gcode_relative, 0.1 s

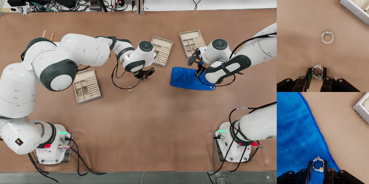R 402 -390 19, 7 -5 -100, 80 -59 8, 26. L 379 -19 13, 0 0 -100, 27 -96 0, 26. Camera -113 14 1035, 35 1 -93, -1 -100 -1

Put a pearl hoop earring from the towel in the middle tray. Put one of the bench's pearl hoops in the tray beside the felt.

T1 G91 G1 X0.4 Y-0.2 Z1.8 A0.0 B-0.4 C0.0 S0.0
T2 G91 G1 X0.0 Y0.0 Z0.0 A0.0 B0.0 C0.0 S0.2
